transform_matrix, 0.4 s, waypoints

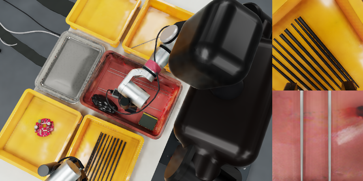R 256 41 15, 1 0 -100, 3 -100 0, 43. L 326 412 154, 0 0 -100, 83 -56 0, 44. Camera 166 204 1104, 9 -20 -97, -91 -42 0
right matrix: 0.999 0.032 0.007 0.256 0.032 -0.999 0.003 0.041 0.008 -0.003 -1.000 0.015; gripper: 0.043
left matrix: 0.559 0.829 -0.002 0.326 0.829 -0.559 -0.001 0.412 -0.002 -0.001 -1.000 0.154; gripper: 0.044

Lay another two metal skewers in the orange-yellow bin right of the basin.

right matrix: 0.999 0.032 0.005 0.256 0.032 -1.000 0.000 0.040 0.005 0.000 -1.000 0.014; gripper: 0.030
left matrix: 0.561 0.828 -0.001 0.327 0.828 -0.561 -0.004 0.411 -0.004 0.001 -1.000 0.153; gripper: 0.045
